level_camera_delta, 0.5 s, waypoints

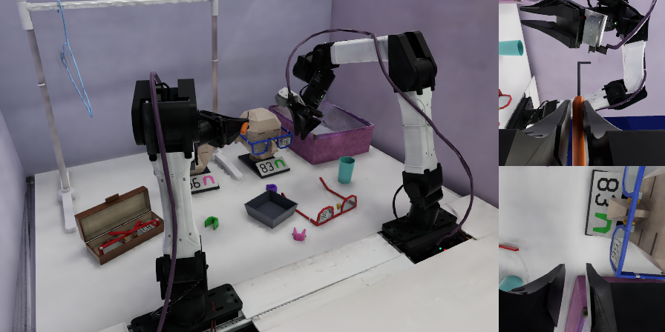R 156 460 1024, -47 86 -20, -58 -13 80, 19. L -18 363 872, 68 -4 73, -4 -100 -2, 12. Camera 610, 0 49 87, 100 -1 0

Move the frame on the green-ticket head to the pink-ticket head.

R496496563483509524501 L500500500500500500488
